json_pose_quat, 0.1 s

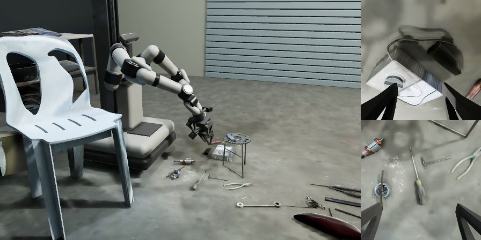R 488 -149 300, 10 32 -94, 96 -27 1, 89. L 437 160 107, 18 18 -97, -73 68 -1, 52. Camera 920 -1650 937, -32 88 -34, 94 35 0
{"right": {"position": [0.488, -0.149, 0.300], "rotation": [0.101, -0.784, -0.597, -0.138], "gripper": 0.089}, "left": {"position": [0.437, 0.160, 0.107], "rotation": [0.118, -0.398, 0.909, 0.045], "gripper": 0.052}}

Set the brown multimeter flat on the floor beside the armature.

{"right": {"gripper": 0.090}, "left": {"position": [0.467, 0.192, 0.106], "rotation": [0.134, -0.369, 0.918, 0.055], "gripper": 0.055}}
